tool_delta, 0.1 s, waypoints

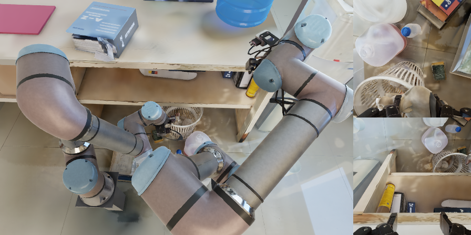R 328 549 562, 1 88 48, -100 0 3, 67. L -45 950 557, 15 92 35, -97 20 -10, 51. Camera 1362, 2 85 53, 100 -2 0

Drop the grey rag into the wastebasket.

R500500500500500500499 L535444521503500488461
